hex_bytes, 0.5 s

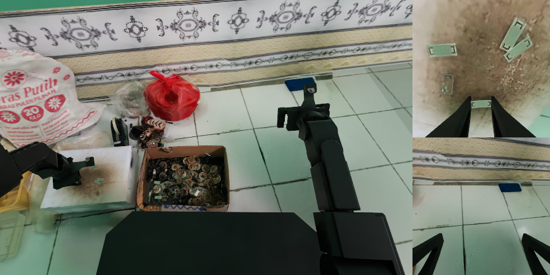R 305 483 392, 10 52 85, 99 -17 -1, 99. L -495 705 216, 0 100 -3, 44 -2 -90, 24. Base. Camera 835, 1 86 50, 100 -1 0

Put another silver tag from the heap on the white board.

80080080080080080002285179E7DB83480F807C7E800800800
